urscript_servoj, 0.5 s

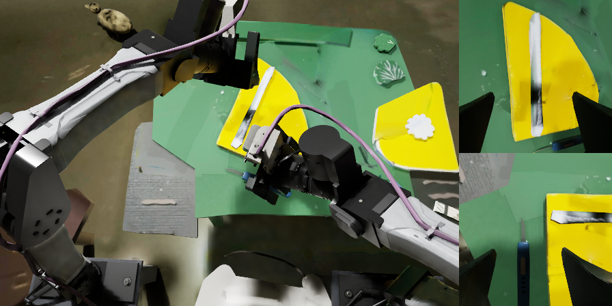R joints 44 77 35 8 -19 -18, 233 -27 104, 35 78 -52, 93 -35 9, 73. L joints -30 113 91 -25 9 -19, 420 17 133, 50 -49 -72, -36 -87 34, 87. Camera 54 2 723, 31 4 -95, 5 -100 -2
servoj([0.7620, 1.3445, 0.6166, 0.1451, -0.3311, -0.3214]) # right
rq_move(41) # right
servoj([-0.5316, 1.9639, 1.5805, -0.4311, 0.1641, -0.3376]) # left
rq_move(1) # left

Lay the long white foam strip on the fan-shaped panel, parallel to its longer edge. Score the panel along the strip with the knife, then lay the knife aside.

servoj([0.7620, 1.3438, 0.6234, 0.1439, -0.3311, -0.3214]) # right
rq_move(39) # right
